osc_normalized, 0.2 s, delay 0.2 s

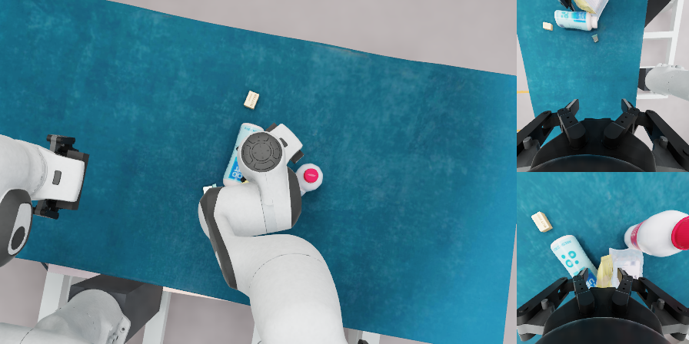R 414 -103 79, -1 0 -100, -63 -78 0, 60. L 327 246 306, 1 0 -100, -100 3 -1, 85. Camera 317 -118 1198, 9 2 -100, 15 -99 0

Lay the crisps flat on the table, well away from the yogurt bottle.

[0.000, 0.000, 0.003, 0.006, 0.000, 0.004, 0.53, 0.000, 0.000, 0.000, 0.000, 0.000, 0.000, -1.00]
